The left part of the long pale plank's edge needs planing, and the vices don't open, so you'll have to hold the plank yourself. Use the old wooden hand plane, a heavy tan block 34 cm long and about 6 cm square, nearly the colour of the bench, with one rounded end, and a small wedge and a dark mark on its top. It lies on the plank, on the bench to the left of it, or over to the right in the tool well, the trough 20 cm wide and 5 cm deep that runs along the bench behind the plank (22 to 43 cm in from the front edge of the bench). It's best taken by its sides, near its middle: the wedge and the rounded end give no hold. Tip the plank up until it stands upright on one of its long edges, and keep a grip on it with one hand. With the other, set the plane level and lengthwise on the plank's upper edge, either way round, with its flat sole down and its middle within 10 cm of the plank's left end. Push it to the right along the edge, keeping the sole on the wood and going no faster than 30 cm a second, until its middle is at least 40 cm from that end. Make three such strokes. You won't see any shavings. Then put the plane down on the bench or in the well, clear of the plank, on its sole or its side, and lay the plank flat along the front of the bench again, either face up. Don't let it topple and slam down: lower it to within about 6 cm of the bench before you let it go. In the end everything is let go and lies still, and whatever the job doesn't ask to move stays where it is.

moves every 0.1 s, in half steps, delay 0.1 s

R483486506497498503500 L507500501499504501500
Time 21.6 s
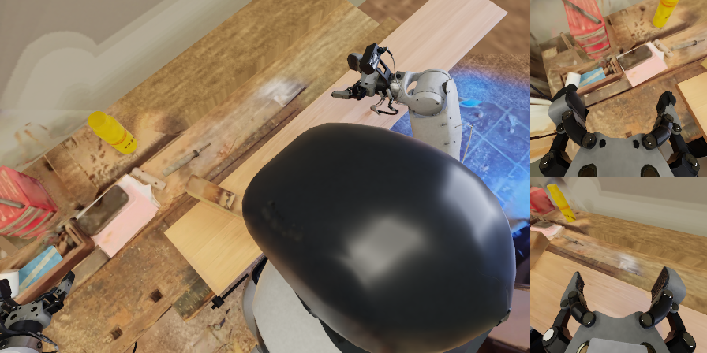C572 R548686386413527541541497591121e621701292 L371685248470560574593503536121e447691168

R466472514493494504500 L514500503496506504500
R450462515490490504495 L525498503493512507500e504474456
R445458518489490503495 L534498503491516511500e506464443
R446460517489490503500 L535504499489516511500
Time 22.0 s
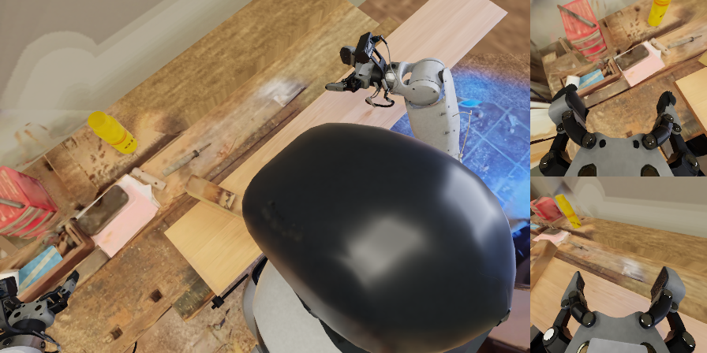C572 R541681389410526536538504592118e622698300 L375684249472560575595507530121e448689165

R445460515486492500500 L545504503489520511500
R445462515483494497500 L552498507487524515500e504464456
R456468510489494497500 L541498504490518513500e503456452
R458472511484496493494 L547504504484522513495
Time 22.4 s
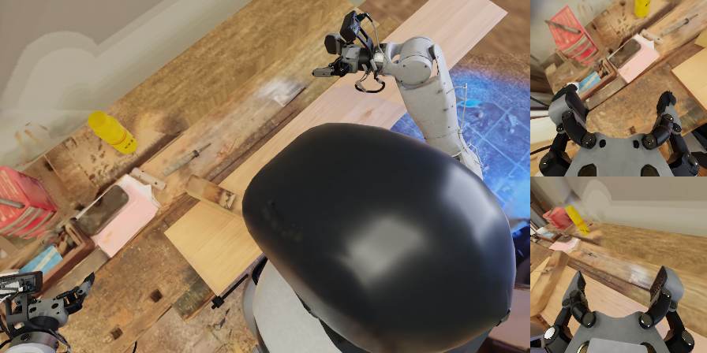C572 R530673392409529528533514593116e623690314 L384684250477563574597518515121e449683157

R449470514479498490494 L559504509483528514495
R450466515479500487493 L566500516483532517494
R459472515477502483500 L564500516482532518500e493448467
R469474517479506479495 L565502517482532518500e487438467
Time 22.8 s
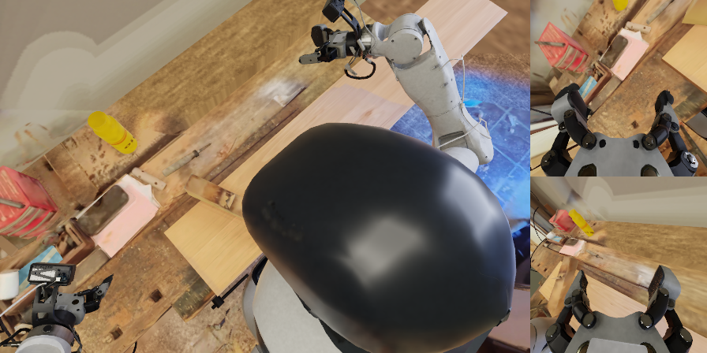C572 R521667394411539523535526590109e623676327 L395684252484569571596529494115e448677153

R476476521480510477500 L565508514480532517500
R489478523480516477495 L564508519482532515500
R497478525482520476500 L564506524482532515500
R506476525485524476495 L564504527482534515494e467432498
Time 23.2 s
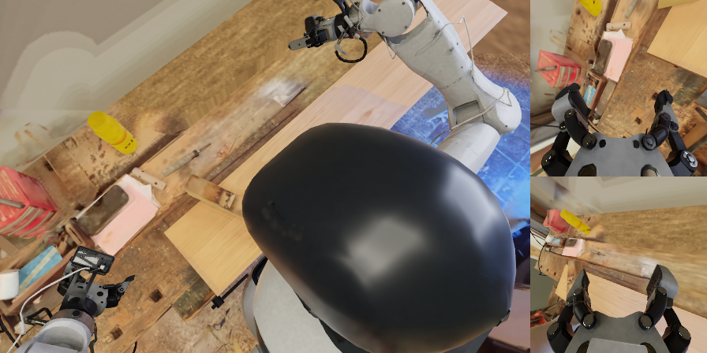C572 R517662398420555522547534581104e624654336 L408685255491576564588537469114e444666149

R515478530486526474500 L562504526483534514494e465418501
R522476528487526476495 L561510524480534514494
R528474528489528477500 L559514526480534514500
R532466524490530482500 L558512527480534514500
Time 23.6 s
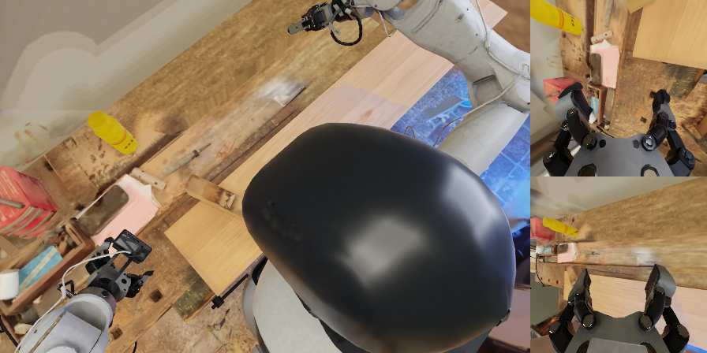C572 R520657403435570529566533567098e621631338 L421686261498583556573540445107e438649150

R537462523492532483500 L556512529480534514500
R540456520494534486500 L554514529480534514500
R541450519497534486500 L554518529479534513500
R544444516497534489494 L554518531479536513495
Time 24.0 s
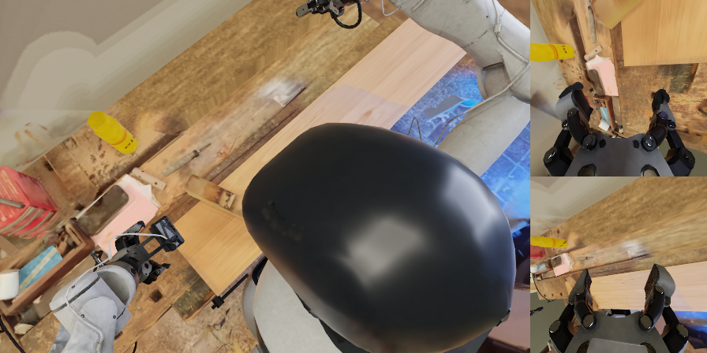C572 R528650408452579538584528547097e618620337 L432688268502589546554538425106e433618161

R545440514499534490494 L552518536482536513495
R538448510500528494495 L554518540483536511494
R530460507500522494500 L552518541483536508500e505436610
R517480503500510497500 L551518543483536508500e512446612
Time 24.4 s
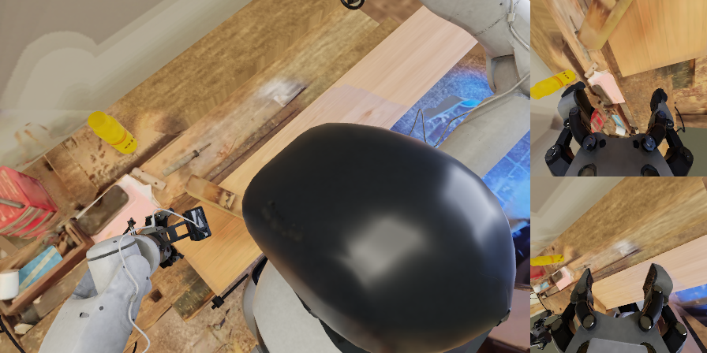C572 R536640410466582546593523527091e615612334 L443691275505594533530530410100e432601181

R507492501 L548518543483534511500
L551518545484536510500
Re497486492 L551520548486536508500
Re497484489 L549520553486536508495
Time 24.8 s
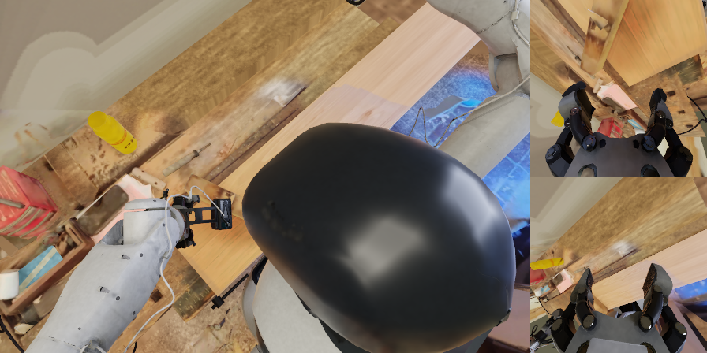C572 R537638410468582547594523525091e615610333 L453695283506598521504521402099e434594202

L549522553487538507495
L545520551490534507494e538494595
L539518543491528506500e545488582
L527514535493522507500
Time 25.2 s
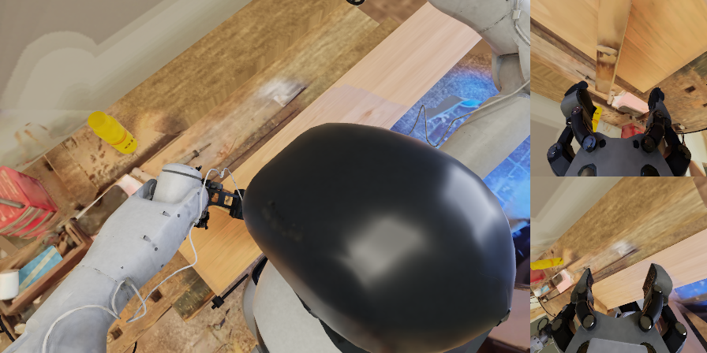C572 R537638410468582547594522525091e615608332 L462699293505599511479512403093e439593221

L511508520496512504500
Re496484490 L514506517496510501500e531490531
Re496484490 L514506517496512501500e542484534
L508506520497512506500
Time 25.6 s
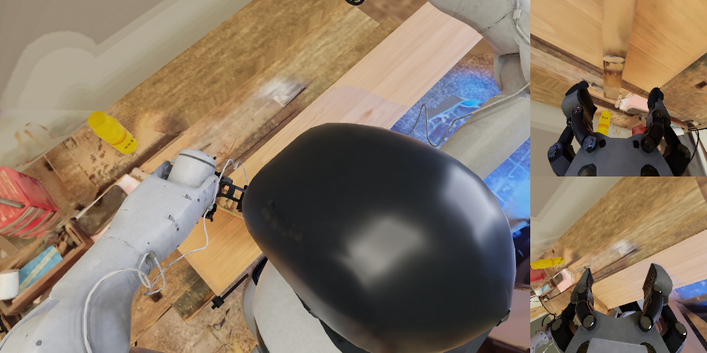C572 R537638410468583547594522525091e614607331 L466700297504600507469508405092e445592230

L506504517499508504500
L508504511499506501500e535488521
L510504510497506500500e544482521
L500502508499506504500
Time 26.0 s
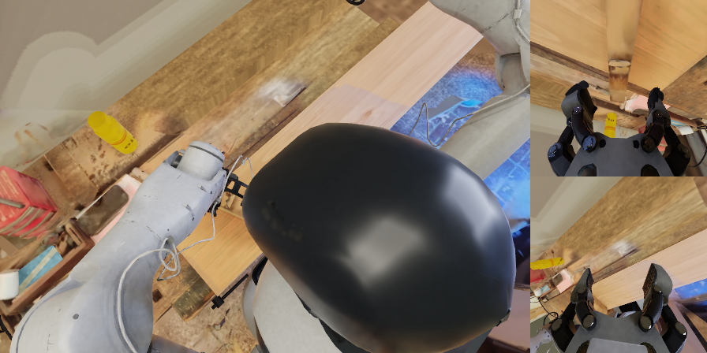C572 R537638410468583547594522525091e614607331 L469702300504600505463506407092e451591235

L500502511500506503500
L506502511499506501500e534492517
Re496488493 L506502509e542488517
Re496488493 L496498504
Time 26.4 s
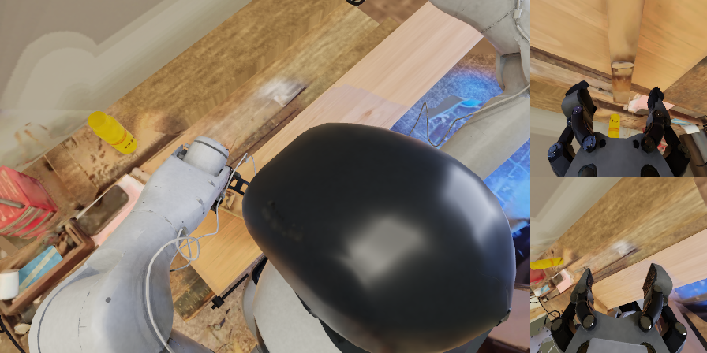C572 R537638410468583547594522525091e614606330 L470702302503600504459505409092e456589238

L493498501
hold
hold
hold
R507510496500502503500 L500512500
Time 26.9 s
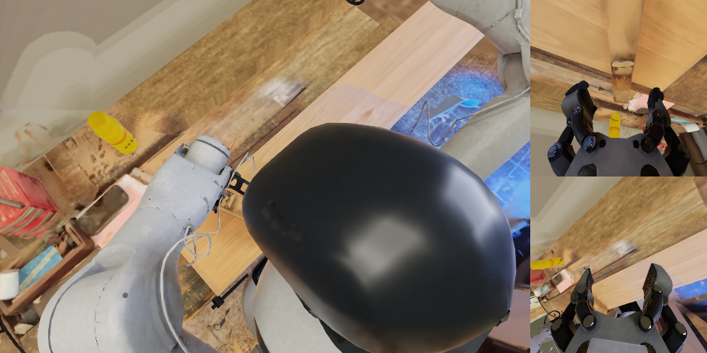C572 R537638410468583547594522525091e615606330 L469702302502600504459504409092e459589239

R516516493501504507500 L500526500
R533532487501508516500 L500552494499502501500
R545544483504510521500 L500568494497504500500e507526535
R535538482501506518500 L501560490e508524531
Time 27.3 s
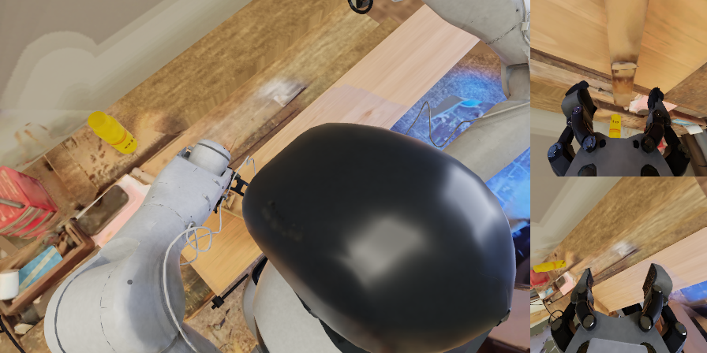C572 R543643409465580550594528520091e622613328 L469708302502600505458505409092e459591242

R531534478503506520493e554572475 L499550493
R543536480504510521493e560562452 L499548496
R547546476503510525495 L501552496499502499500
R535528485503508517500 L501536496
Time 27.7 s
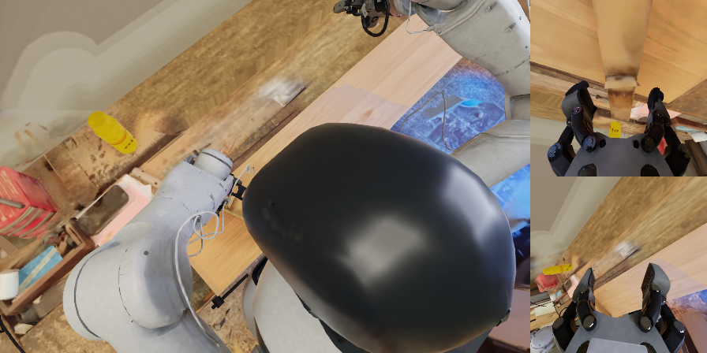C572 R550652405458573553590541515085e634627322 L469719302502600504457504410092e459595247

R541530485501508516500 L500526497
R544540482503510520500 L500524500
R557552480503514523500e536504408 L501528499e480524508
R538536485503508514500e522500436 L503520497e480520503
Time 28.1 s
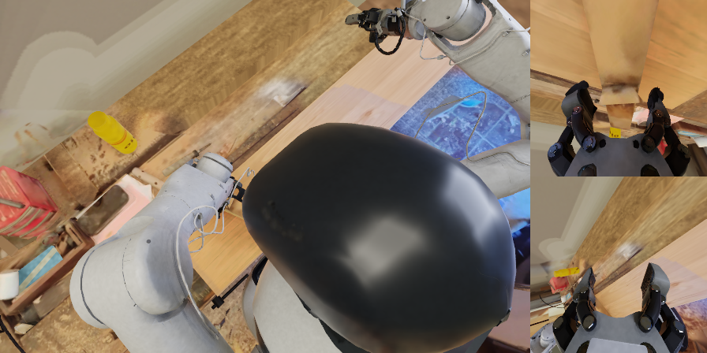C572 R558659402451566558584553511084e641631309 L468724302502600504457504410092e458599249

R543538483501510513493 L507512499
R544542482501510518493 L504508501
R555552479500512523500 L501510501
R538538485501508516500 L501508499
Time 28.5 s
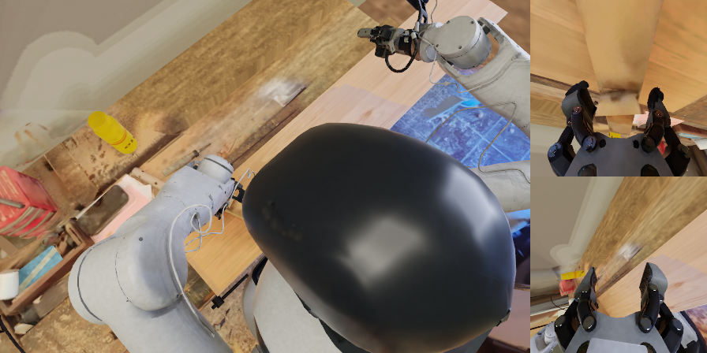C572 R567666399448558562578562508078e645632296 L469726302502600504457504410092e456601250

R540538483501510516500 L501506499500502500460
R544542482503510520500 L501502499500502500460
R557554480500514523500 L503502497500500500460
R540538486499510516500 L501502496500500500460e489506497
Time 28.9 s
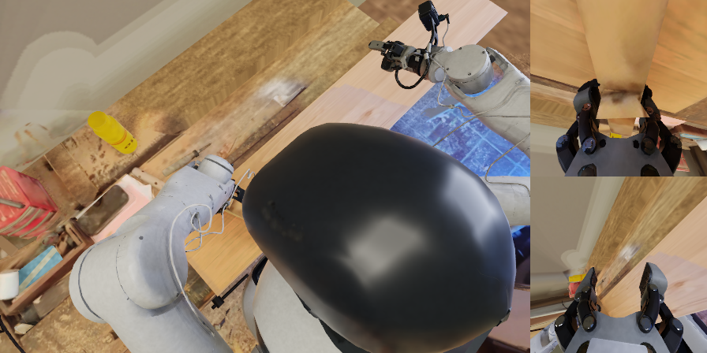C572 R575674396445550567570571504078e647636284 L469727302502600504456505410061e456602250

R538538485500510514494 L501502496500500500460e489506497
R544542482503510520494 L501502496499500499460
R555554479501512524500 L501502496
R541538487501510516500e497506472 L501502496
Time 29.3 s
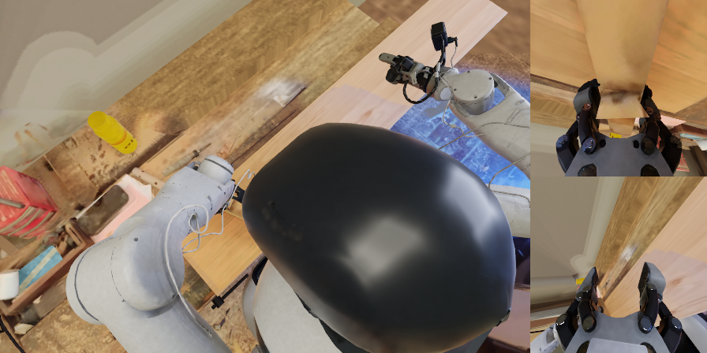C572 R583682392443542571560580502073e646639276 L469727302502600505456505410061e455602250

R541538487500510514500e496506476 L501502496
R547544482501510518500 L501502496
R559556480500514523500 L503502497
R541538487500510517500
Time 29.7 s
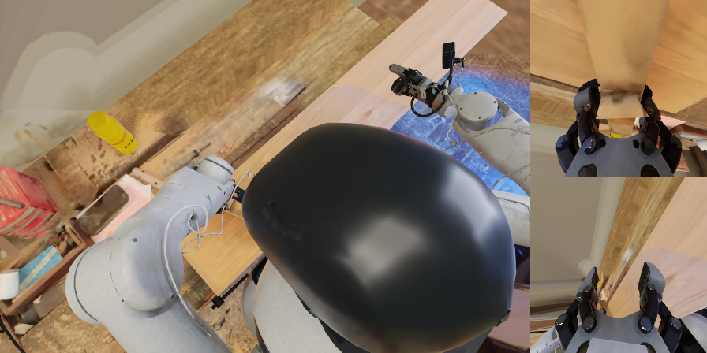C572 R591690389443533575550587500073e646642270 L469727302502600505456505410061e454602250

R540538486501510516493 L501500499
R545542483503512520493 L501498499
R558556479500514523495 L501496499
R540538486501510516500e497520492 L501496499
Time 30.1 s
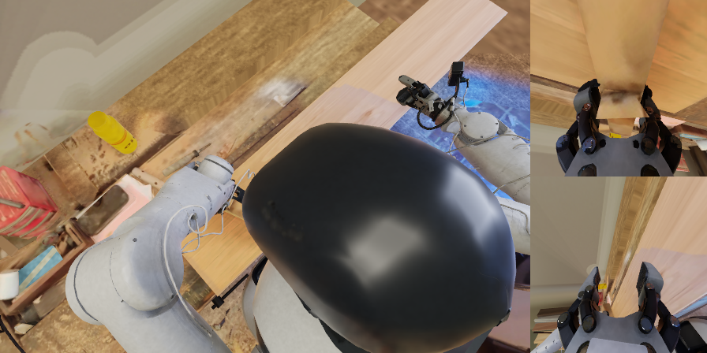C572 R600698386444524579538592498066e645648266 L469727302502600504456505410061e454602250

R538538487501510516500e497520494 L500486500
R545544483503510520500 L500474500
R557556480500512523500 L499466507
R541540487500510517500 L496468521507500501490
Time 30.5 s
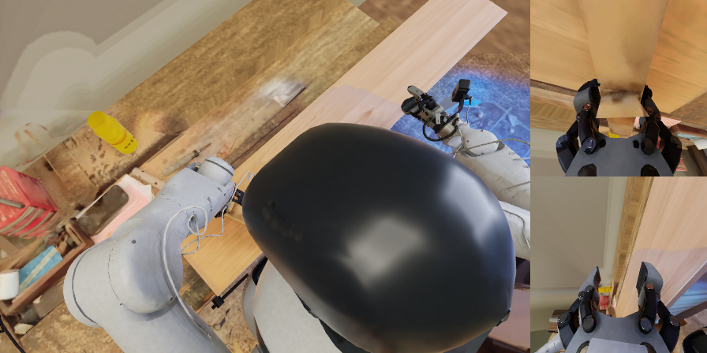C572 R608705383447516583526597498066e644653264 L469725299503600501456502410061e455601249

R538538487501510516494 L496462521506500503490
R544542485503510520494 L497454517
R554556480501514521500 L497446520506500500490
R537538489500510514500 L497458520506500500490
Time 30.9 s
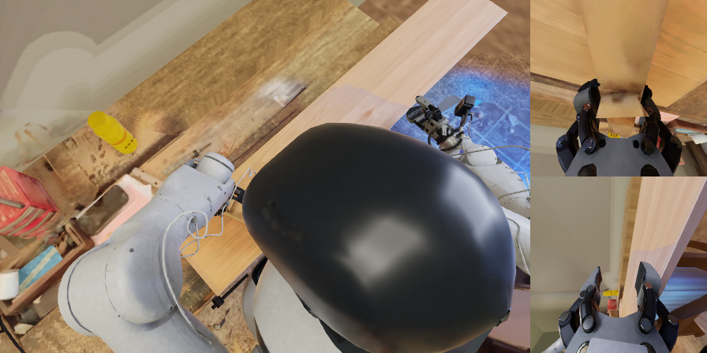C572 R617713380451508587513599498061e642661263 L469720299502600501456502410061e456598247

R530544490501508513500 L496468518507500501490e517478489
R528550492504506513500 L496470518507500501490e520478492
R527560490501508513500 L491470517506500503490
R517536494500506508500 L491478517
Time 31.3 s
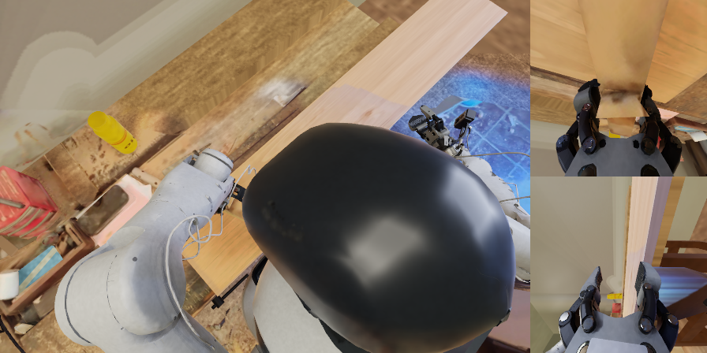C572 R623722378455503589505600499061e640670263 L470716299503600501456502410061e457595245

R507530499e482540496 L496484516
R504530501e479542496 L496486516
R506528503 L496486516e516490499
R504522501500502503500 L496486518e517490500
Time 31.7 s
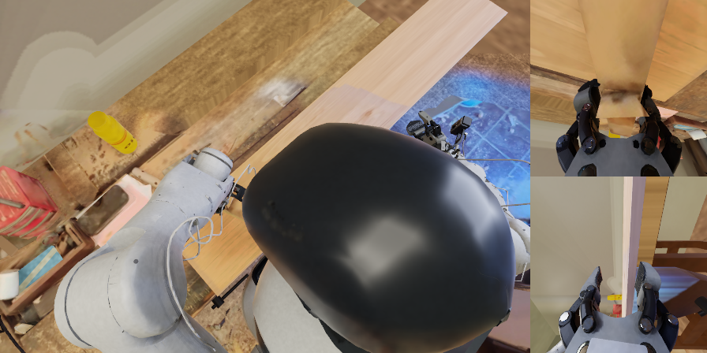C572 R625729378456502590502600499061e637677264 L470715299502600501456502410061e458594245

R500522500 L494488517
R500518500 L496492513
R500510500e486522497 L499494507
R500508500e483524494 L500496506
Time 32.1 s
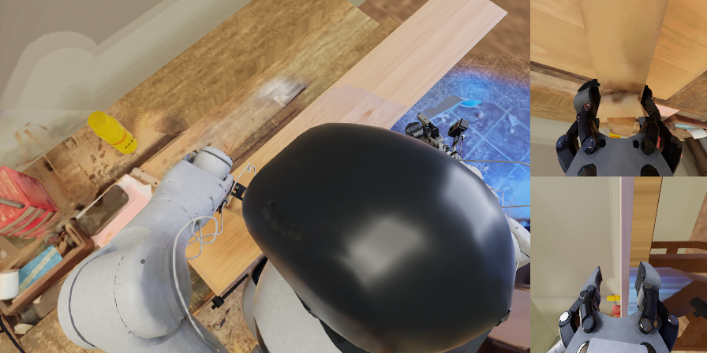C572 R625733378456502590501600499061e635680265 L469714301502600503456503410061e460593245

R503508503 L500498503
R501512501
R500514500
R497510500
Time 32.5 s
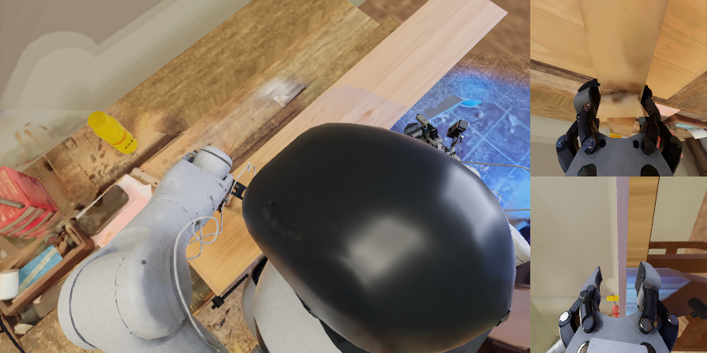C572 R625734378457501590501600499061e633683264 L469713301502600504456504410061e460593245

R499504501
Re493510499
Re493510496
hold
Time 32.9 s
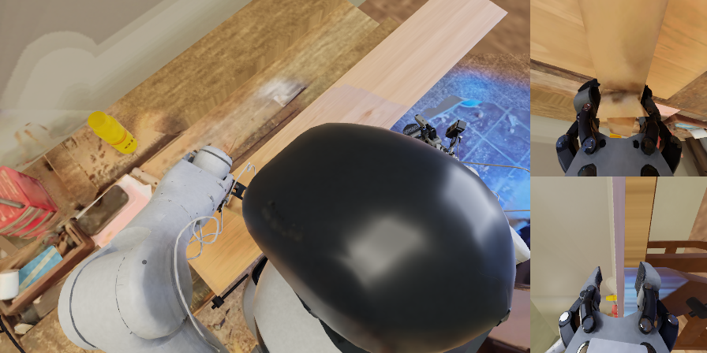C572 R625735378456502590501600499061e633684264 L469713301502600504456504410061e460593245

hold
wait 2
R494500508 L499498499500496500490
R489500520 L497496497501492501490
R476498541 L493492493504482504490
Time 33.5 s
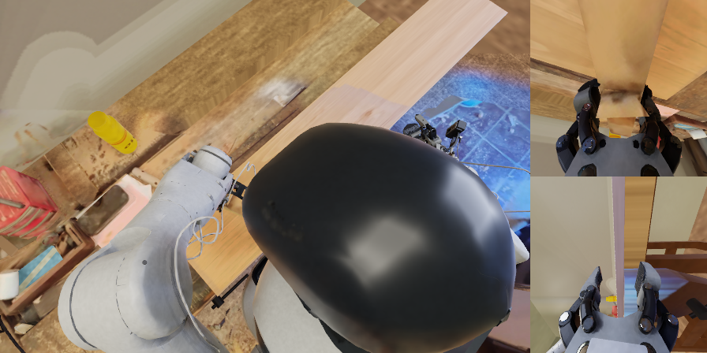C572 R625736379457502590501600499061e632685265 L469713301502600504458504409061e460592244

R467498558 L492488486504474507490
R464498558 L487482482506470509490
R470498549 L485480482507466510490
R481500532 L483478480507464510490
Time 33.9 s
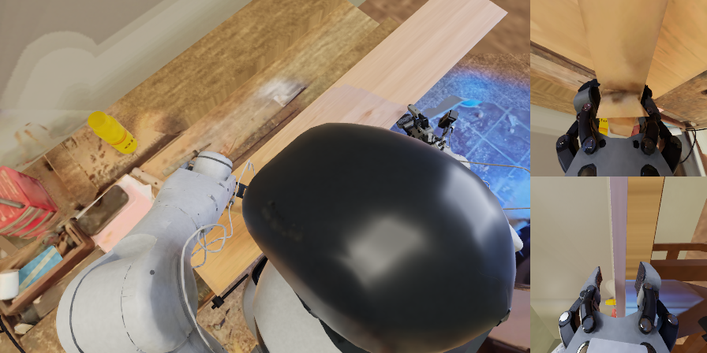C572 R619735389457502590501600499061e632688270 L467710299496600508476507403061e463588241

R490498518 L480476480507464510490
R496502507501500501460 L477472480507464507490
R497500503501498501460 L473468481507464507490e511476469
R499500501500498500460 L468464481508462506490e507476465
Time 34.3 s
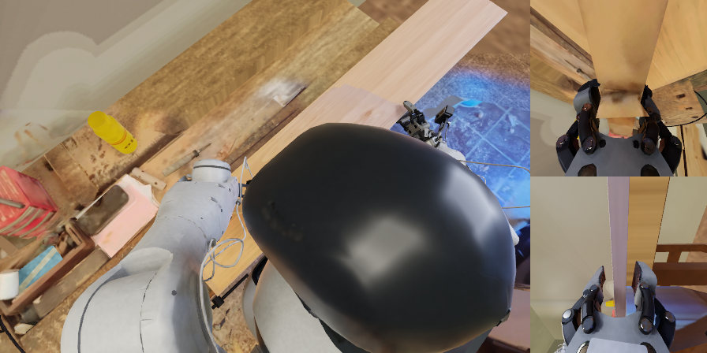C572 R618735392457501590501600499039e632689273 L464706296488599511502511401061e469583237

R499498501500500500471 L468460484510464504490
R499498501500500500480 L462454484508464503490
R499498501500500500480 L455450483507462501490
R499494501499500499480 L451444484504464499490
